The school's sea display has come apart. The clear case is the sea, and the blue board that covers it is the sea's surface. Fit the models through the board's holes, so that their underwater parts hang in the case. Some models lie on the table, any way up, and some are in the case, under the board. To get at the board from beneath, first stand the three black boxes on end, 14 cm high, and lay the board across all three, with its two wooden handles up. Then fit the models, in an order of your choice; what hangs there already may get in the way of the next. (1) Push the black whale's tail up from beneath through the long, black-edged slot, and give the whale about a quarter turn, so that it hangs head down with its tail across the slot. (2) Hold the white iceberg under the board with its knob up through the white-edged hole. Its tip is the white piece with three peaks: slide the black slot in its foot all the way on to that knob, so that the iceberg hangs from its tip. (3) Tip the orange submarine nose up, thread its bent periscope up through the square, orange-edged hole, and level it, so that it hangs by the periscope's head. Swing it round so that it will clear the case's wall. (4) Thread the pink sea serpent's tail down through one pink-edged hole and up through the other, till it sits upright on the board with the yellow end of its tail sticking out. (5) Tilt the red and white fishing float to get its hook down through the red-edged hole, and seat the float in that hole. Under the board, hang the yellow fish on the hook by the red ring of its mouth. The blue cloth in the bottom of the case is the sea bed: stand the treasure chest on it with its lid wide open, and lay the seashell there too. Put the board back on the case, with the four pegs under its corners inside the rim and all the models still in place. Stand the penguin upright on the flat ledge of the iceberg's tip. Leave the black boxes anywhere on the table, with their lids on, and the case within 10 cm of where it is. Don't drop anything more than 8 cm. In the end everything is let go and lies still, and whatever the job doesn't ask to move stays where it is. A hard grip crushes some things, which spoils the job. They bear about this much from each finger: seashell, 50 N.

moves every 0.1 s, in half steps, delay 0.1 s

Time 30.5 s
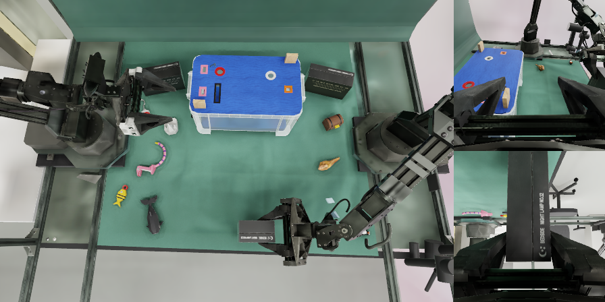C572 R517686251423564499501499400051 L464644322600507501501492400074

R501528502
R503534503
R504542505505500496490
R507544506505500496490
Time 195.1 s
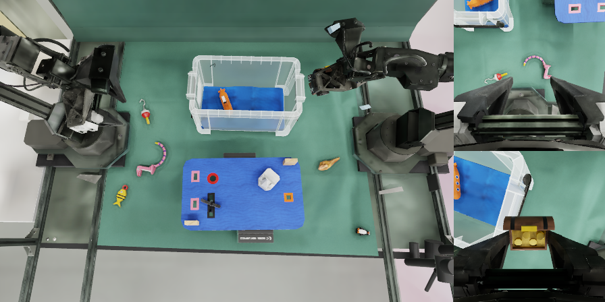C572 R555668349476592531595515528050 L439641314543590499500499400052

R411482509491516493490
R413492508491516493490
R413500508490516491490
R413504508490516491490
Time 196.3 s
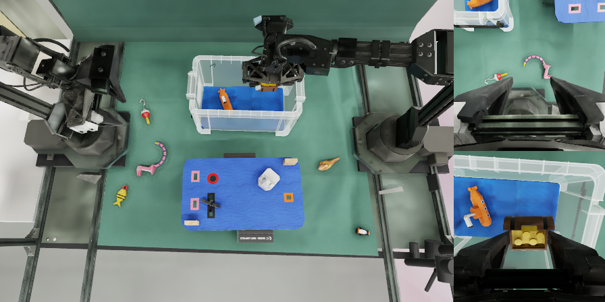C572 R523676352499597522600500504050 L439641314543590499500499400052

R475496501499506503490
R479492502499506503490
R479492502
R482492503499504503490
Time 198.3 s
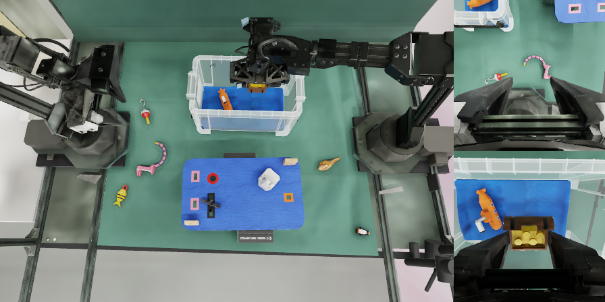C572 R517678353501598520600499499050 L439641314543590499500499400052

hold
R500522500
R500546500
R500570500
R502586499
R504598499500500494490
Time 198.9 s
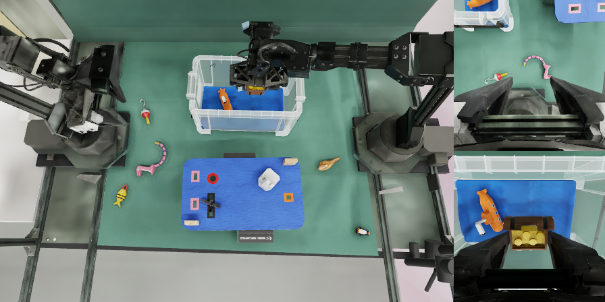C572 R516686353498598521600503498050 L439641314543590499500499400052

R506600500499500492490
R506578498499498492490
R508568499500498494490
R508564499500500494490
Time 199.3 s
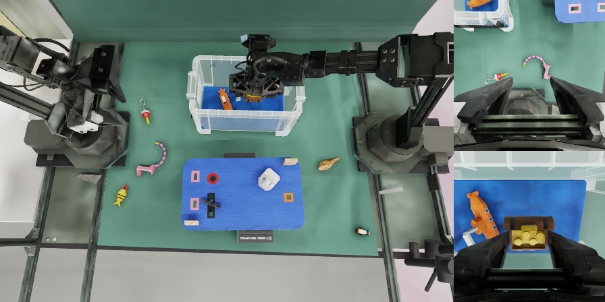C572 R515695353498598521600503498050 L439641314543590499500499400052

R510564498499500492490
R510558498499500492490
R510550498500498494490
R510544498500498494490
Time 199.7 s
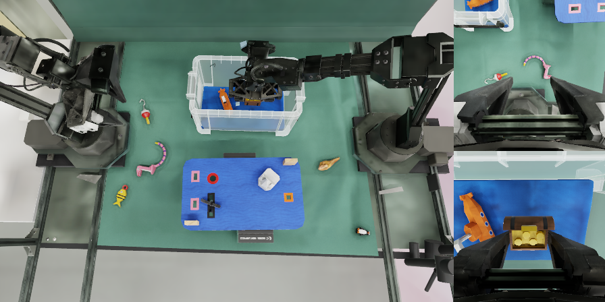C572 R515700353498598521600503498050 L439641314543590499500499400052

R512544498499500492490
R512544498499500492490
R511544496499500492490
R511544496500498494490
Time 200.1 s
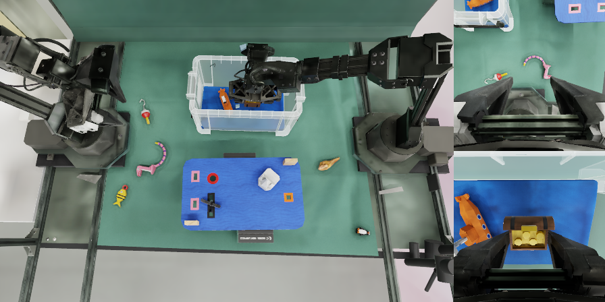C572 R515703353498598521600502498050 L439641314543590499500499400052

R511538496500498494490
R513532495499498492490
R513528495499498492490
R513526495499498492490
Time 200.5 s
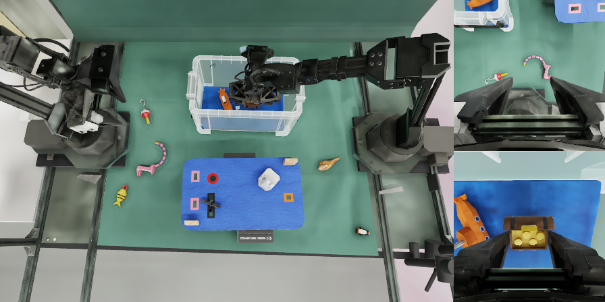C572 R515705354498598521600503498050 L439641314543590499500499400052

R513526495499498492490
R513526495499498492490
R509522496498500494490
R506512498
R503506497
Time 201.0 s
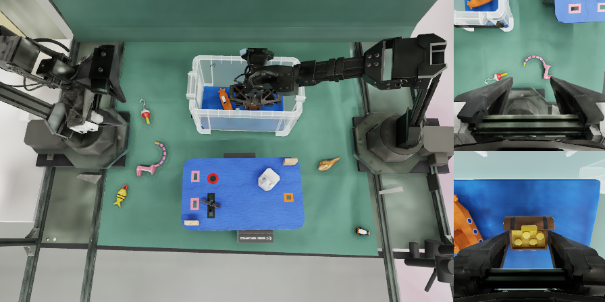C572 R517708353501598521600500498050 L439641314543590499500499400052

hold
hold
hold
R500502500500500500514 L500500500500500500476
R499502498500498500510 L500498500500500500476
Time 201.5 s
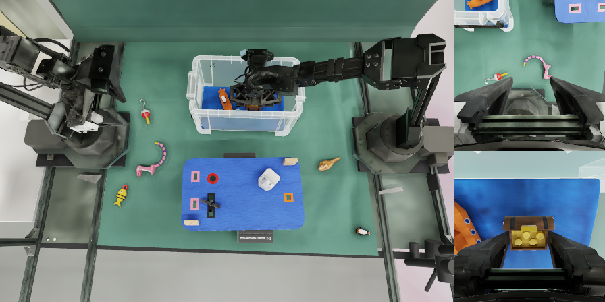C572 R517708353501598521600499498050 L439641314543590499500499400042

R500500500500500500508 L500500500500500500487
hold
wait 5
R500490500
R498480501
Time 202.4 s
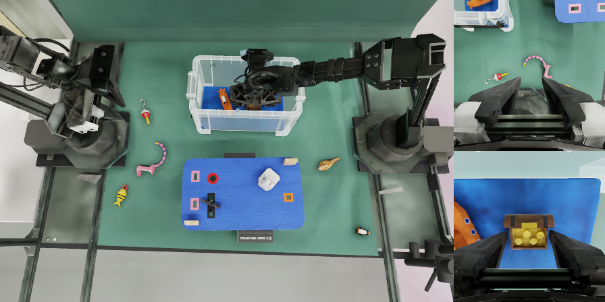C572 R517708353501598520600499498059 L439641314543590499500499400029

R498472501
R492462501
R490448502 L517500504506508504500
R490436502502498506500 L533500507512516508500
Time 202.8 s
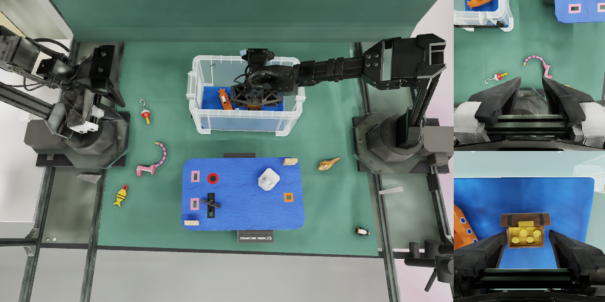C572 R518705353504598520600496498059 L440642315541591500497502400029

R490418502503500507500 L554498511518522512500
R490404502503500507500 L563498512518526514500
R490394502501500508500 L567502517518530514500
R492392501500498506500 L568504521518530514500
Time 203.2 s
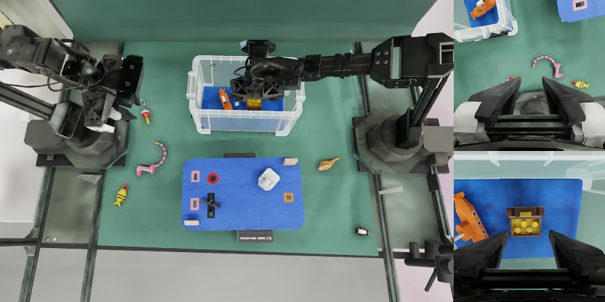C572 R518693353504598520600496498059 L450644317532595505478512403029

R496394500500498506500 L568506525517530515500
R499396496501496508500 L570510525515532516500
R506398483501486508500 L567514530512530515500
R514402469501476508500 L564514531510530515500
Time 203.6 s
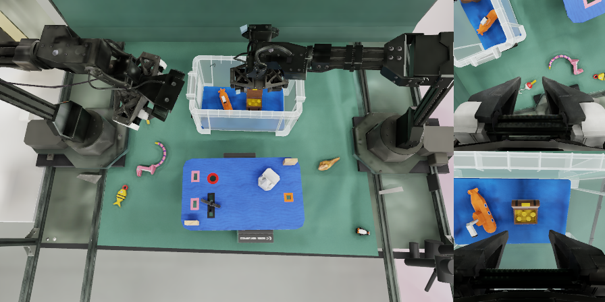C572 R518680352503598520600497502059 L461648321522597508459517410029

R509426473501482508500 L543506522505518509500
R514432469502478510500 L542508525505518509500
R524432463502470510500 L549514528506524510500
R522442468501474508500 L540510525505520507500
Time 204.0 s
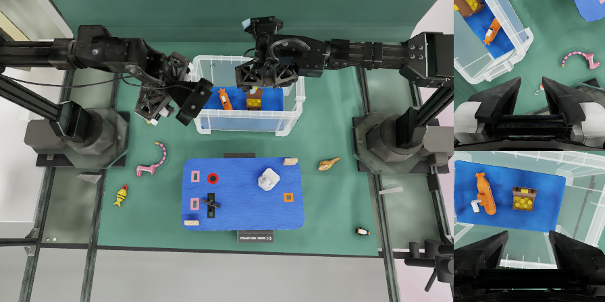C572 R521670346497598520598499517059 L470652325514599510444516419029

R529448463501472508500 L539512530503520507500
R536448460500468506500 L548518535502526510500
R528456468500474506500 L538514531501518508500
R530456467502474506500 L536518531501518508500
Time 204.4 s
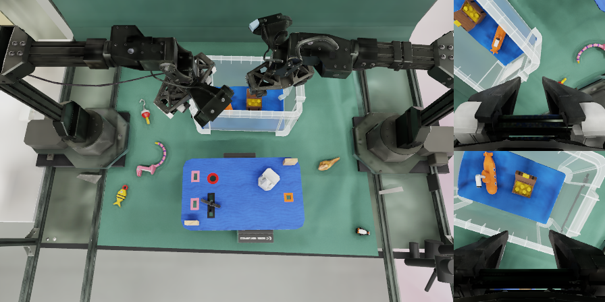C572 R527661339490598519593502536059 L478659332506599510431512429029

R536458467502470506500 L542522535500524511500
R533462470502474506500 L536518531500522506500
R535464469502472506500 L533522536498520507500
R539466468502470506500 L537526539497524508500
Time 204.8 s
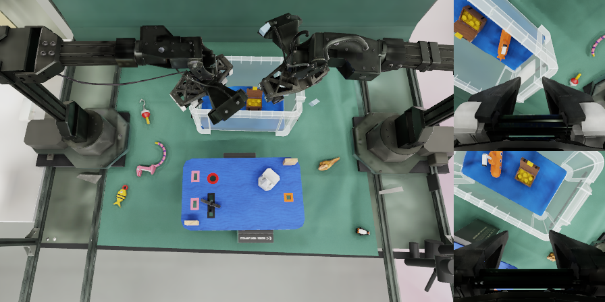C572 R532656334486597518586503550059 L483665337500599510421506439029

R534468472502474506500 L531522535498520507500
R536470471502472506500 L528524539497520508500
R540472471502470506500 L531530542497524508500
R537474473502472506500 L528526539496520506500
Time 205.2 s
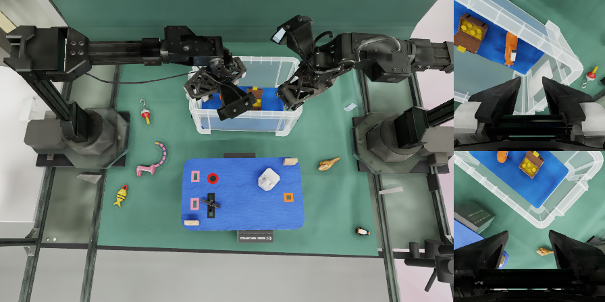C572 R539651329480597516576505565059 L489674343492599509413497451029

R542476471502470506500 L524526540496518506500
R550474468504464505500 L525528542494522507500
R556474468505458507500 L517512528495514504500
R558476467505458507500 L508492514
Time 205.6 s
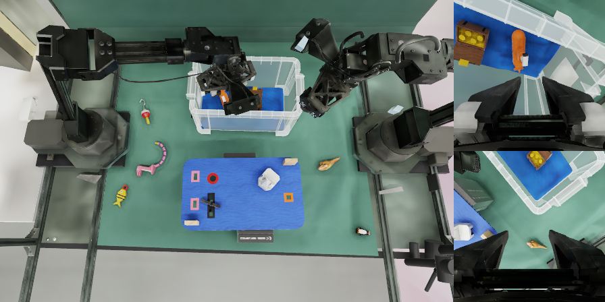C572 R547646324473596513559506581059 L492683350486599507408490462029

R559482471505458507500 L505478502
R559486471507458506500 L504476499500502494500
R558490473507458506500 L504474499500502494500
R555492476507460506500 L501474497500502494500
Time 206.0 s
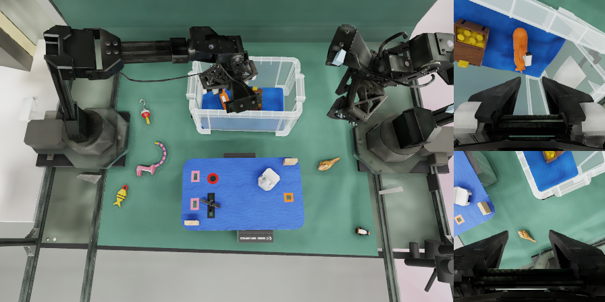C572 R560642319465593508532505595059 L493683351486599506408489463029

R535496484503474503500 L502476499500500494500
R529502487503478503500 L502480499
R527504487505476502500 L500484500
R529504487505476502500 L501490502
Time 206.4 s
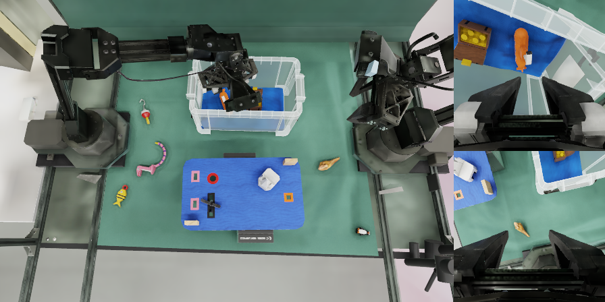C572 R566641317461592505519503598059 L493681350488599506408491463029

R520504490503482501500 L500494500
R514506492502486499500
R510506494502488499500
R512506491502488499500
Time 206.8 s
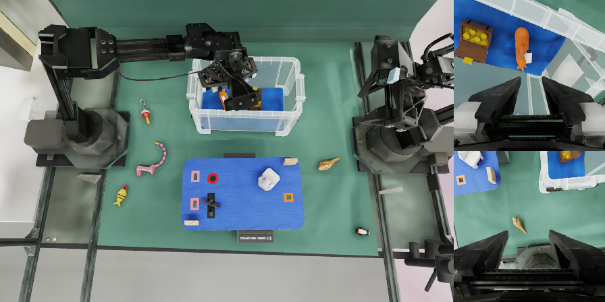C572 R570641316459591502509502600059 L493680350488599506408492463029

R510506492503486501500
R510508492502486499500
R508506493502488499500
R503506492502492499500
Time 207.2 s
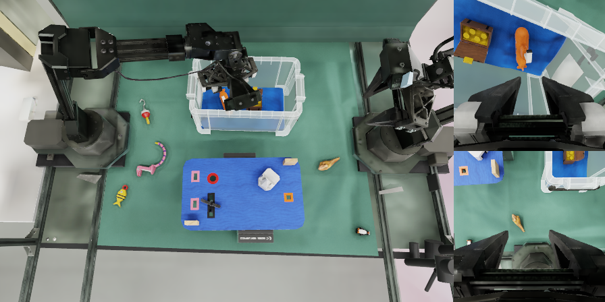C572 R573641315457590500502500600059 L493680350489599506408492463029

R498506494
R494506496
R492506497
R492506497
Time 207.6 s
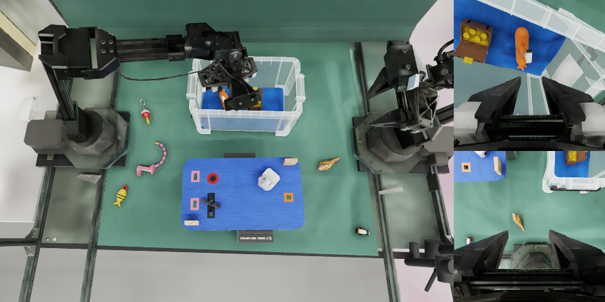C572 R574641315457590500500500600059 L493680350489599506408492463029

R492506497
R494506496
R495504498
hold
hold
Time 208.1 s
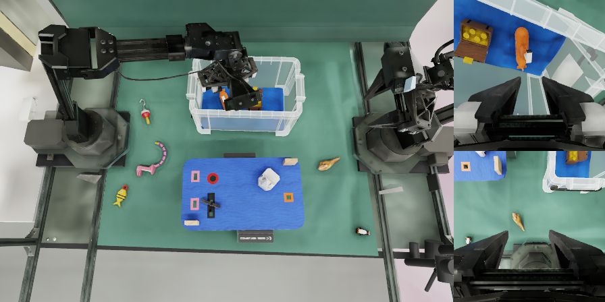C572 R573641315458591500500500600059 L493680350489599506408492463029

hold
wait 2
L500520500504502499500
L498538501507504495500
L496552500505502496500
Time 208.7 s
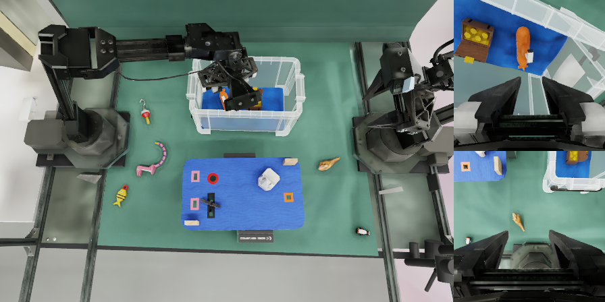C572 R573641315458591500500500600059 L493682351490599508407494463029

L494552496
L495546493
L495536493
L495536493
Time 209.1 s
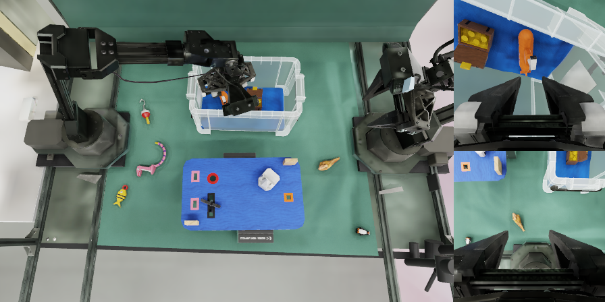C572 R573641315458591500500500600059 L493687352493599509407497463029

L493536494
L493540494500502506500
L493542494500502506500
L493540492498500507500
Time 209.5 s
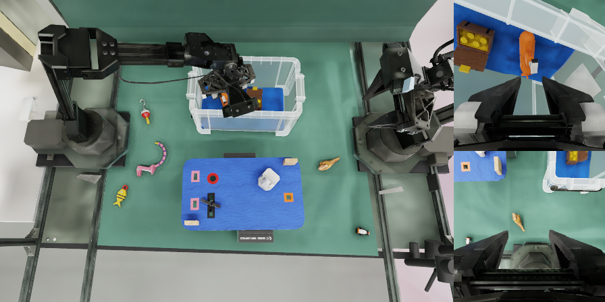C572 R573641315458591500500500600059 L493690352494599510407498464029

L493540492498500507500
L492536490498500507500
L493530492498500507500
L493526492
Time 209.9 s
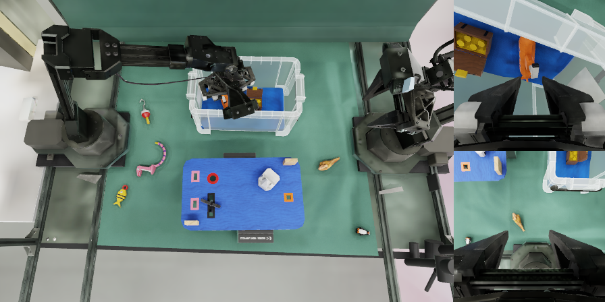C572 R573641315458591500500500600059 L493692352493599510407497463029

L493524492
L493522492
L493522492
L495516491
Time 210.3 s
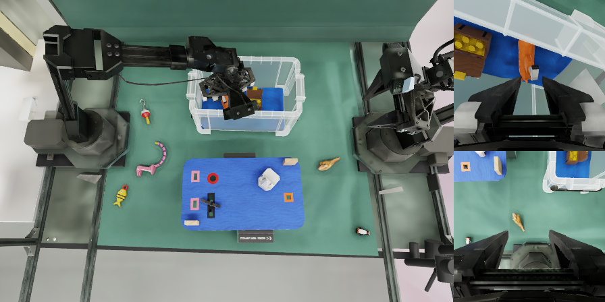C572 R573641315458591500500500600059 L493694352492599509407496463029

L495512493
L499506496
hold
hold
